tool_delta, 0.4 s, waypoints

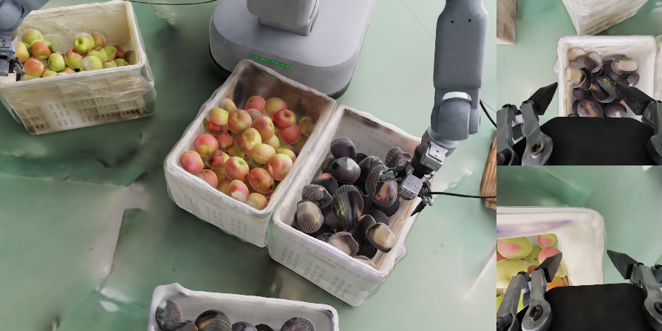R -778 1257 1033, -37 92 -13, -89 -39 -22, 86. L 418 1095 521, -23 93 -28, -86 -6 51, 101. Camera 1496, 3 86 50, 100 -4 0

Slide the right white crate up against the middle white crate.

R502499503500500500499 L499501501500500500500
